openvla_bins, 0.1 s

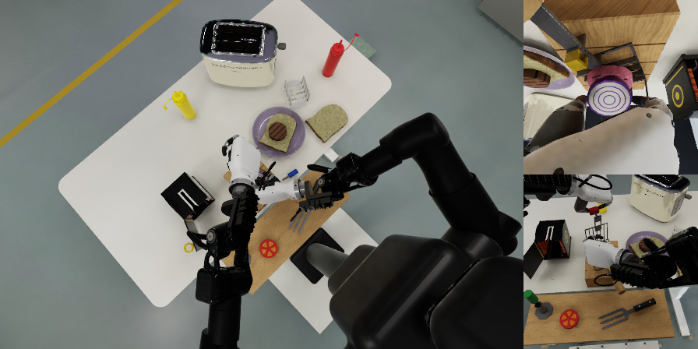R -18 20 842, -43 -39 82, -77 62 -11, 55, tips -21 105 188, -20 178 202, -34 117 152, -55 123 145, -76 129 139. L -64 -33 710, -29 1 96, 45 -88 15, 27, tips 20 132 171, 22 195 183, 30 145 130, 52 150 125, 74 154 119. Camera 953, 0 -18 -98

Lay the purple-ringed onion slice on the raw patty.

127 128 127 128 128 128 178 128 128 128 128 128 128 128 128 128 128 128 128 128 128 128 128 128 128 128 128 128 0 128 128 128 128 128 128 128 128 128 128 128 128 128 128 128
